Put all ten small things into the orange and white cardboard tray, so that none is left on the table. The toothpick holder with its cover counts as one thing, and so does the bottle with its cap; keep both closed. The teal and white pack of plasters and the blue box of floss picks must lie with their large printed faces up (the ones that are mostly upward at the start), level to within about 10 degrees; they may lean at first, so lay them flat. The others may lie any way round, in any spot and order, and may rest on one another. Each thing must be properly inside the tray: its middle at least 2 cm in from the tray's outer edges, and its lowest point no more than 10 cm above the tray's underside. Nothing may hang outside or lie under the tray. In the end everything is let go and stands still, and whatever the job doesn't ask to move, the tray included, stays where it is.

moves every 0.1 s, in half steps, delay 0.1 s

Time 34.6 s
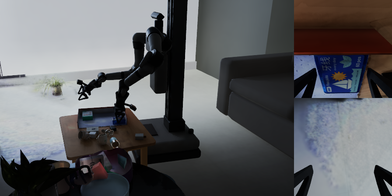C521 R362706797423564497479478595089e479654812 L449708689483599496518499402073e509597657

L498506500
L498506502
L498504502
hold
hold
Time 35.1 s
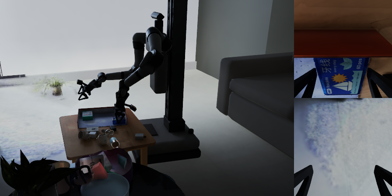C521 R362706797423564497479478595089e479654812 L449709689483598496518499402073e509596657

hold
L500484500
L500466498500496500500
L499436487502478498500
L496414474505462497500
L493430459507442497500
L489454450507428495500
L495482450508422494476
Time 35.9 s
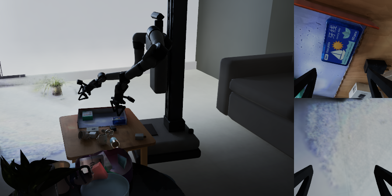C521 R362706797423564497479478595089e479654812 L447694685486599497549504413073e514587655

L500496455510422492476
L499500457510422492487
L500502455508422492500
L501502451506420491500
L500502453506420491500
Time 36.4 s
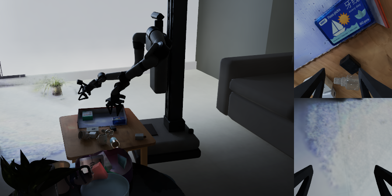C521 R362706797423564497479478595089e479654812 L445693673492600499596507474048e516586655

L502502455504422491500
L499504459504426491500
L497506475504442493500
L497506485503456495500
L499526496505476497500
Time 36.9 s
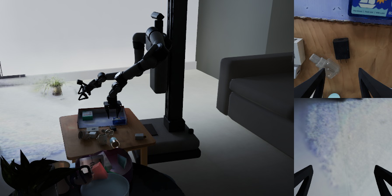C521 R362706797423564497479478595089e479654812 L444693663499600498596501529048e515589655

L498544498502490498500
L505546505
L502538511
L497518503
L498506502
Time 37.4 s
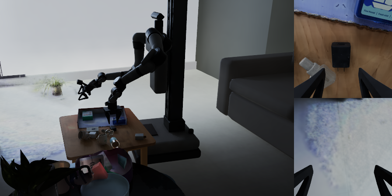C521 R362706797423564497479478595089e479654812 L445702662501600499593499537048e512595655

L495500503e507508497
L496498501
L505500507
L509502504
hold
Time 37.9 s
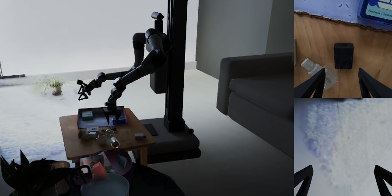C521 R362706797423564497479478595089e479654812 L444702662500600499593501537048e512596655

hold
hold
hold
hold
hold
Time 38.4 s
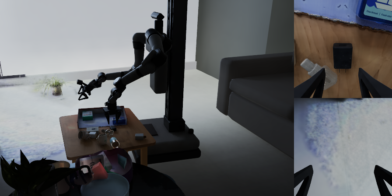C521 R362706797423564497479478595089e479654812 L444701662500600499593500537048e512596655

L502508502
L501516506502502500500
L499532504
L498544502
L496544499
L495538503
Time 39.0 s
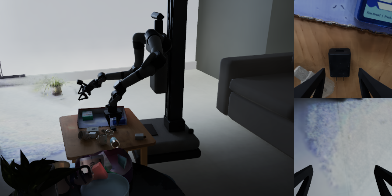C521 R362706797423564497479478595089e479654812 L445708663501600501593498537048e512600656

L492526500
L492516498
L494510499497500503467
L494504499497500503467
L494504499500500502480
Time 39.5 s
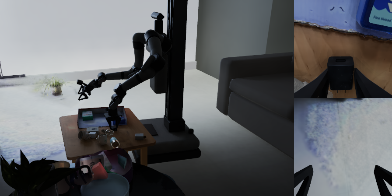C521 R362706797423564497479478595089e479654812 L445711663501600501593499537034e511603656

L497504497500500502484
L496496499500500502484
L496488499498500502484
L498466498
L500446500
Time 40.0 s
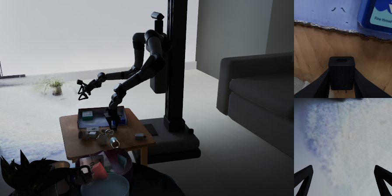C521 R362706797423564497479478595089e479654812 L445710664500600500593500536032e511602656

L497444493
L500456492
L505480497
L506494499
L504500501
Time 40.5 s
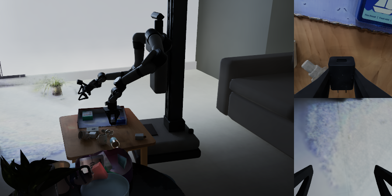C521 R362706797423564497479478595089e479654812 L444701663499600499593501536032e513596655

L504500499
L504500501
L504500501
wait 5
L492500519500502500490
L483500537500506500490
L461502583502514500490
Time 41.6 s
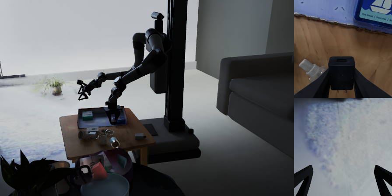C521 R362706797423564497479478595089e479654812 L444701665501600499593500536032e510597656

L445502619502518500490
L433500643503520503490
L430498646503522503490
L439510624502518502490
L449524597502514502490
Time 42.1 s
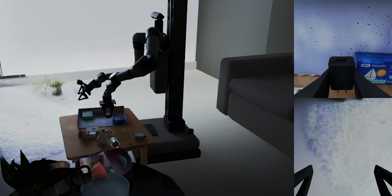C521 R361706797423564497479478595089e479654812 L432701693501600501597499523032e500605661

L472544553500508502490
L484552525
L495544511
L497532505
L493514505502502502519
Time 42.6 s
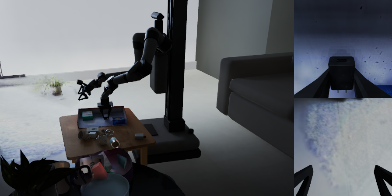C521 R361706797423564497479478595089e479654812 L428710703502600500598498519032e493614668

L490506500499502504519
L490502498499500504515
L492504500
L494504501
L492502500
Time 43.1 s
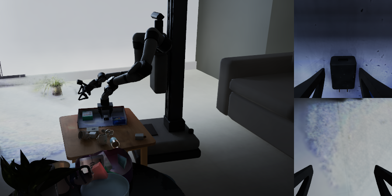C521 R361706797423564497479478595089e479654812 L428711704501600500598499518049e492615668

L494502499
L496502499
hold
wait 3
L500484498
L501464496
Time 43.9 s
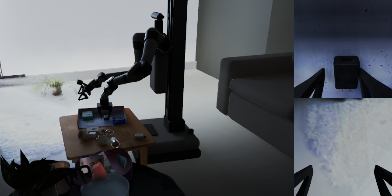C521 R361706797423564497479478595089e479654812 L427710703500600500598500518049e493613667

L512434466500484498500
L519412435500470498500
L527428391498454498508
L534452368497444497508
L540482359497440497505
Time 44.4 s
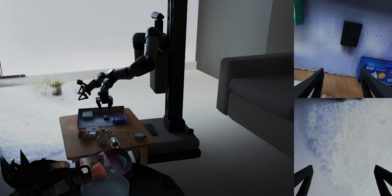C521 R362706797423564497479478595089e479654812 L429692685498600500589501546056e500605661

L550504368501440496500
L551512374501442496500
L549510374499442496500
L540510396501452496500
L532510419501464496500
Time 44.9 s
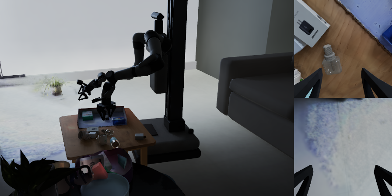C521 R362706797423564497479478595089e479654812 L437692654498600500556501583057e510603655

L521530460501482496500
L516548485501492496500
L507548504
L502540509
L500520502
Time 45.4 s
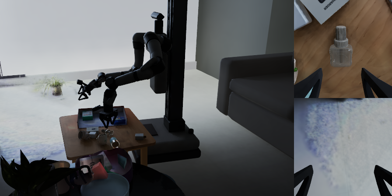C521 R362706797423564497479478595089e479654812 L440700648501600500548499588057e511607656

L498506502
hold
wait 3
L500508500
L498514498498500502500
L496528499
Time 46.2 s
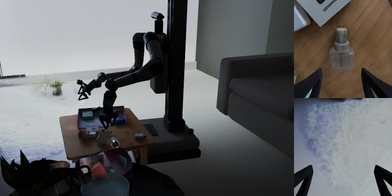C521 R362706797423564497479478595089e479654812 L440702648500600500548500588057e510609656

L500542502
L501544504
L501538504
L497524503
L498514502
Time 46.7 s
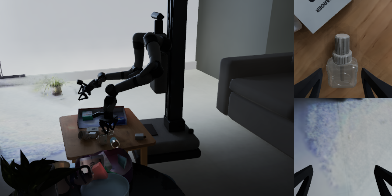C521 R362706797423564497479478595089e479654812 L440710648500600499548501588057e509614658

L498506502502500502467
L498502500500500502467
L502502500500500500480
L502502502500500498484
L502494502500500498484
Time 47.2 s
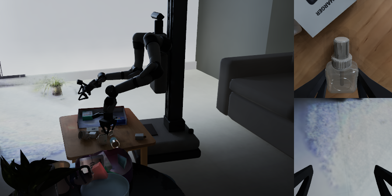C521 R362706797423564497479478595089e479654812 L439711648499600499548501588041e509614658

L502486502502500500484
L505466503
L502448498
L499446494
L499454496
L502476500
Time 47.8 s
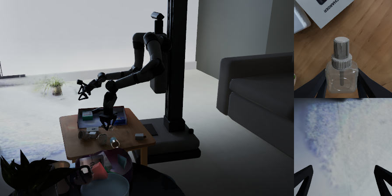C521 R362706797423564497479478595089e479654812 L440703647499600500548501588041e510609656

L502492502
L503498505
L503500505
L501500504
hold
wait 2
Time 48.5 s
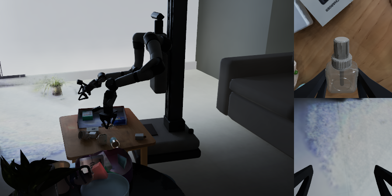C521 R362706797423564497479478595089e479654812 L440701648499600500548501588041e511608656

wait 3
L491500514500508500490
L483500529500518500490
L455500564498538502490
L430498593500554502490
L414496616503564503490
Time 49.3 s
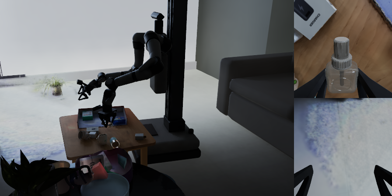C521 R361706797423564497479478595089e479654812 L437701656502600499563500578041e507607657

L409492611501566504490
L415494606499564504490
L418498609500564502490
L433516589500552502490
L445530570502538502490
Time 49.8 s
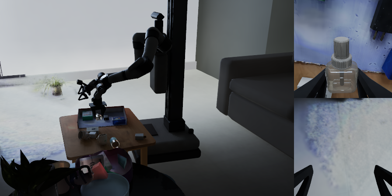C521 R361706797423564497478478595089e479654812 L418701684501600500595499532041e493609665

L473544537500520500490
L490548516500508500490
L499540506
L500530502
L494512501499502504519
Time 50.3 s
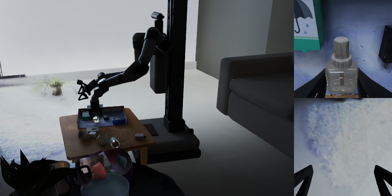C521 R361706797423564497478478595089e479654812 L414710691502600500598498519041e488614671

L490504500499502504519
L492502500500500502515
L492502498
L494504499
L495504497
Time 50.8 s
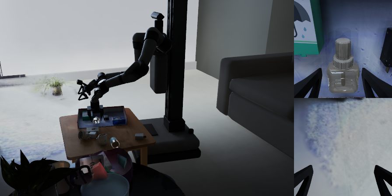C521 R361706797423564497478478595089e479654812 L413711691501600500598499519058e488615672

L496502499
hold
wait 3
L500486498
L500470498
L502438472
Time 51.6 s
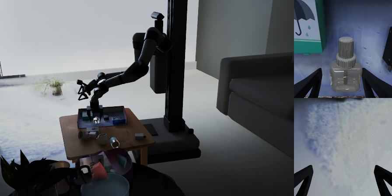C521 R361706797423564497478478595089e479654812 L412709691500600500598500518058e488614671

L505416444
L506428399498500500531
L507446377498500500531
L515476372498500498518
L516496372
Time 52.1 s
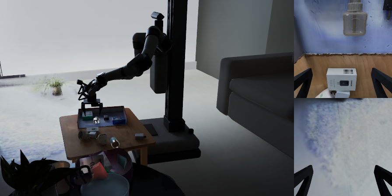C521 R361706797423564497479478595089e479654812 L411692669498600499599502516088e493603664

L515506405
L515512434
L511532470
L508550490
L506550508
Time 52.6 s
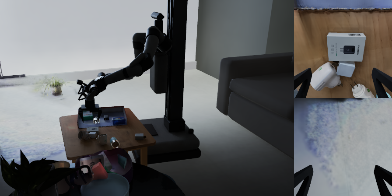C521 R361706797423564497479478595089e479654812 L413696652499600498598501517088e494603662

L504540509
L500518502
L500506502
hold
hold
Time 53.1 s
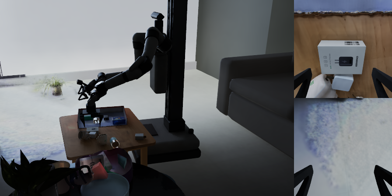C521 R361706797423564497479478595089e479654812 L414702653500600500599500517088e493607664

L497508503
L497514505
L499528506
L501542504
L505546503
L505540507
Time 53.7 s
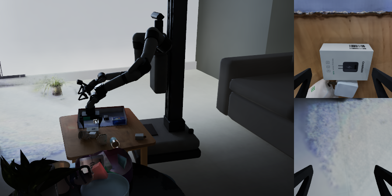C521 R361706797423564497479478595089e479654812 L413707653499600499599501517088e491610666

L501526506
L502518502
L502510500500500500469
L502504500500500500469
L502502500500500500482
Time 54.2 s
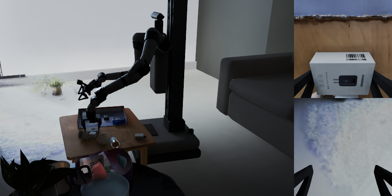C521 R361706797423564497479478595089e479654812 L413711654500600499599501517072e490613668

L502502500500500500486
L502496500500500500486
L502488500500500500486
L502464500
L502448498
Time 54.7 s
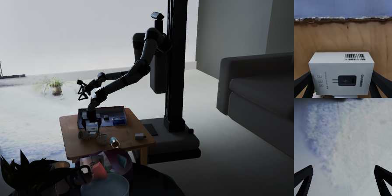C521 R361706797423564497479478595089e479654812 L413710655500600500599500516072e490612667

L498442491
L498452489
L505478495
L506494499
L506500501
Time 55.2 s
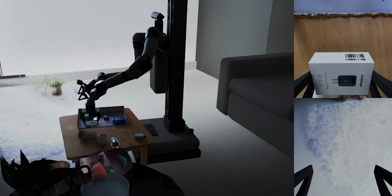C521 R361706797423564497479478595089e479654812 L412701654499600499599502516072e493607664

L506500501
hold
hold
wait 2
L511480517
L523458534
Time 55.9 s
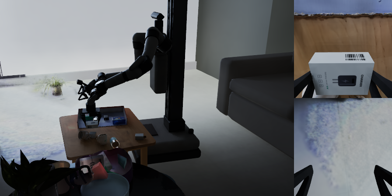C521 R361706797423564497479478595089e479654812 L414700655500600499599500517072e494605663

L544446567
L562446588
L574470607
L576490607500498502490
L578500610
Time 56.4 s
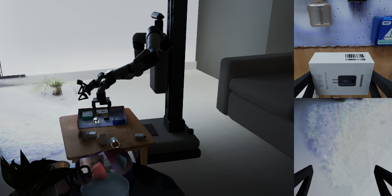C521 R361706797423564497479478595089e479654812 L431690680501600500599500517072e503596658

L575498613
L558498595
L546498578
L522518548502500502490
L506538530
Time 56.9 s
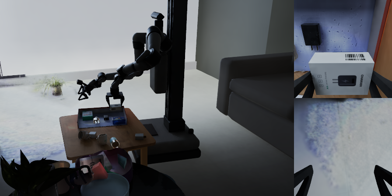C521 R361706797423564497479478595089e479654812 L446690701501600500598499518072e505596658

L496546507
L496542501
L493524505
L491512502
L489504502
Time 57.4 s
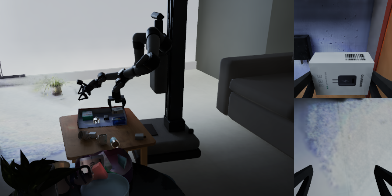C521 R361706797423564497479478595089e479654812 L448698703502600501598498518072e504602660

L490504500
L488502499
L490502500
L492502500
L496502499
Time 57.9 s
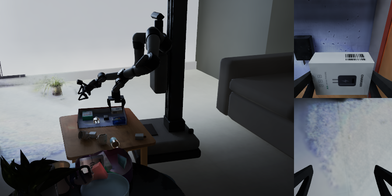C521 R361706797423564497479478595089e479654812 L446698703501600500598499518072e503602660

hold
hold
hold
L500512500
L498520500498500500490
L500538502
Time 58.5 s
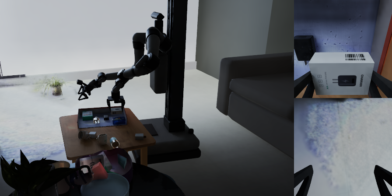C521 R361706797423564497479478595089e479654812 L446699703500600500598500518072e503603660

L501550504
L505552505
L503542505
L499526506
L499518504
